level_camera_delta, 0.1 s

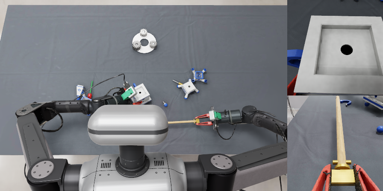R 284 1081 220, -94 34 -5, -5 2 100, 24. L -25 1072 342, 70 60 40, 50 -1 -87, 70. Camera 1142, 1 95 31, 100 -1 0

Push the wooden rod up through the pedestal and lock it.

R504486503502500499476 L503487501503502498458
